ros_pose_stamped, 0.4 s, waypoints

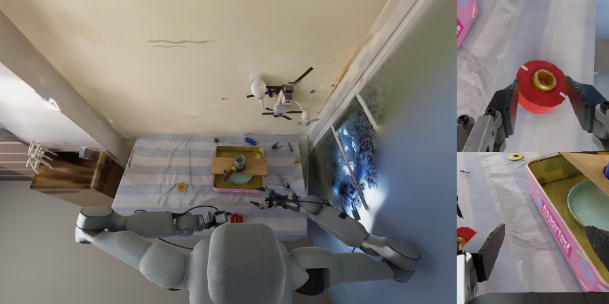R 339 -92 117, 30 82 -49, 92 -38 -6, 78. L 223 20 75, 18 -68 -71, -97 -26 0, 43. Camera 36 25 1293, 43 1 -90, 0 -100 -1
right_pose: {position: {x: 0.3386, y: -0.0918, z: 0.1175}, orientation: {x: -0.727, y: -0.467, z: -0.403, w: 0.302}}
right_gripper: {position: 0.0783}
left_pose: {position: {x: 0.2228, y: 0.0201, z: 0.0749}, orientation: {x: 0.734, y: -0.562, z: 0.302, w: 0.232}}
left_gripper: {position: 0.0429}

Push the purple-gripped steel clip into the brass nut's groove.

right_pose: {position: {x: 0.4689, y: -0.1640, z: 0.1278}, orientation: {x: -0.822, y: -0.392, z: -0.355, w: 0.211}}
right_gripper: {position: 0.0794}
left_pose: {position: {x: 0.2230, y: 0.0200, z: 0.0751}, orientation: {x: 0.734, y: -0.562, z: 0.302, w: 0.232}}
left_gripper: {position: 0.0425}
